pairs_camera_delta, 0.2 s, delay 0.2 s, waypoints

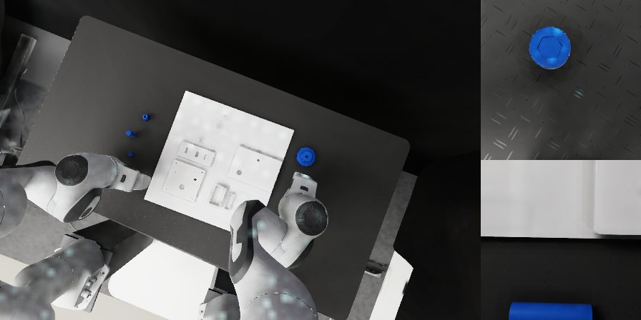R 144 137 844, -1 6 100, 34 -94 6, 77. L -374 38 892, 0 5 100, 94 35 -2, 11. Camera 910, 0 -5 -100

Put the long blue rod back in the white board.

R: position x=-4 y=+2 z=+42 rotation rx=+0.9 ry=+0.6 rz=+1.3 grip=+1 | L: position x=+20 y=-12 z=-40 rotation rx=+0.1 ry=+0.0 rz=+0.1 grip=-11
